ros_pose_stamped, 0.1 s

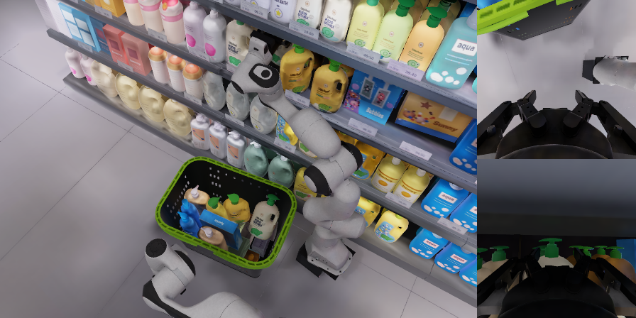R 543 -618 987, 8 -95 30, -100 -8 1, 74. L 322 304 444, -5 2 -100, -100 3 5, 85. Camera -166 485 1991, 36 -42 -83, -76 -65 0
right_pose: {position: {x: 0.5427, y: -0.6182, z: 0.9868}, orientation: {x: 0.436, y: -0.399, z: 0.590, w: 0.550}}
right_gripper: {position: 0.0740}
left_pose: {position: {x: 0.3218, y: 0.3039, z: 0.4441}, orientation: {x: 0.695, y: -0.719, z: -0.024, w: 0.011}}
left_gripper: {position: 0.0849}

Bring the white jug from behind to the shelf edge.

right_pose: {position: {x: 0.5538, y: -0.6270, z: 0.9904}, orientation: {x: 0.441, y: -0.399, z: 0.598, w: 0.538}}
right_gripper: {position: 0.0739}
left_gripper: {position: 0.0850}
